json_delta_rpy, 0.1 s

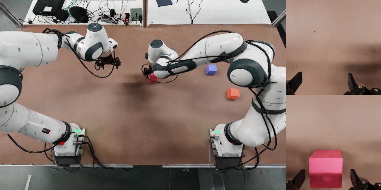R 423 -51 51, -1 -2 -100, 4 -100 2, 90. L 422 253 166, -1 0 -100, 2 -100 0, 90. Camera -110 24 1019, 36 1 -93, 0 -100 0

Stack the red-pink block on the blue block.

{"right": {"position": {"x": -0.4, "y": -0.1, "z": -2.3}, "rotation": {"roll": 0.3, "pitch": 0.1, "yaw": -0.3}, "grip": 0.95}}
